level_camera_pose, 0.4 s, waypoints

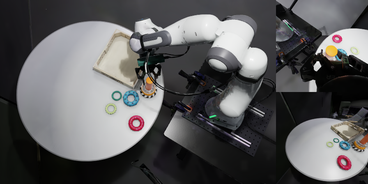R 65 1259 431, 13 71 -70, -98 0 -18, 61. Camera 1419, 0 96 29, 100 0 0
R516815358513571430402500482061

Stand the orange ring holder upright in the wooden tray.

R516815358513571430402500482062
